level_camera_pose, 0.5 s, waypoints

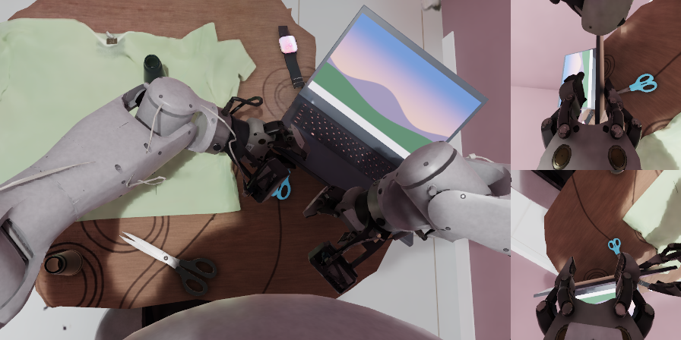R 242 648 44, -26 96 -11, -70 -11 71, 75. L 196 656 164, 94 32 -13, -34 79 -52, 34. Camera 831, 18 96 20, 98 -18 0
R561662261474596489430489571075 L549664291594532487466579448034

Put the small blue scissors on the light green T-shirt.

R552679261487599509411485543075 L548665292594531485465578449032
